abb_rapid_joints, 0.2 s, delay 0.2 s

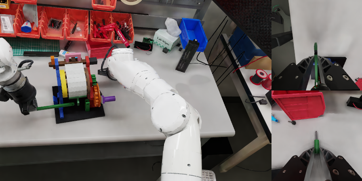R joints 14 -85 -47 -48 151 34 -22, 694 -53 11, 53 8 -84, 17 -98 2, 14. L joints -54 -52 71 -92 106 -21 53, 444 217 77, 6 -25 -97, 96 28 -1, 7. Camera -15 -8 858, 60 -15 -79, 0 -98 18
T_ROB_R: MoveAbsJ [14.1,-85.4,-46.7,-47.7,151.2,33.7,-22.0], vmax, fine, tool0;
T_ROB_R: g_MoveTo 13.7;
T_ROB_L: MoveAbsJ [-53.5,-51.6,71.3,-92.3,106.1,-21.4,53.4], vmax, fine, tool0;
T_ROB_L: g_MoveTo 7.4;

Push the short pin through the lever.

T_ROB_R: MoveAbsJ [14.1,-85.4,-46.7,-47.3,151.2,34.1,-22.0], vmax, fine, tool0;
T_ROB_R: g_MoveTo 0.0;
T_ROB_L: g_MoveTo 0.0;
